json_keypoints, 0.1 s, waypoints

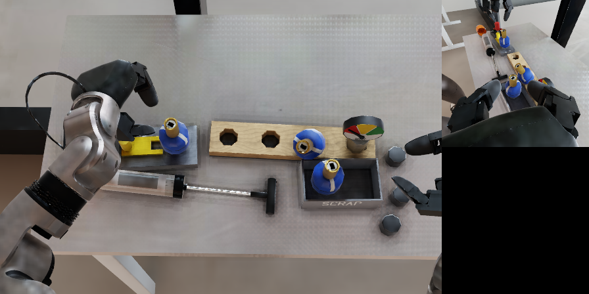R 269 -219 185, 39 82 -42, 90 -43 0, 37, tips -13 59 129, -14 105 127, -47 42 59. L 366 130 137, -7 -44 -90, 100 -3 -7, 36, tips 8 62 125, 9 106 132, 45 42 56. Camera 8 -4 865, 39 4 -92, 2 -100 -3
{"right": {"points": [222.9, -317.1, 235.9, 243.5, -206.5, 185.2, 295.4, -231.0, 185.3], "thumb": [-12.7, 59.1, 129.5], "index": [-13.6, 105.1, 126.6], "middle": [-47.4, 42.1, 59.3]}, "left": {"points": [374.5, 182.7, 244.6, 393.7, 129.6, 135.1, 338.0, 131.0, 138.8], "thumb": [7.8, 62.0, 124.9], "index": [9.0, 105.5, 132.1], "middle": [45.1, 41.9, 55.6]}}

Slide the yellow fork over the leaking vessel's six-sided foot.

{"right": {"points": [224.0, -315.7, 238.1, 241.8, -204.8, 185.6, 298.0, -231.3, 185.6], "thumb": [-12.7, 59.3, 129.5], "index": [-13.2, 103.8, 126.3]}, "left": {"points": [360.5, 201.1, 247.2, 392.2, 176.3, 130.9, 339.5, 161.6, 132.6], "thumb": [7.7, 62.5, 124.9], "index": [8.8, 105.1, 132.0]}}
